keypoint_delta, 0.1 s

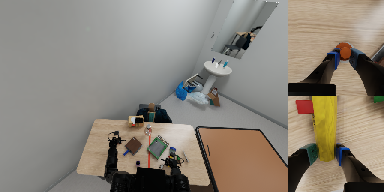R 259 1177 264, 4 99 10, 92 0 -38, 30. L -235 1117 469, 2 86 50, 100 0 -2, 17. Camera 1195, 2 72 70, 100 -2 0

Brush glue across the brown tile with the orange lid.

R500500500528500489472500512 L504506498483502497516502496
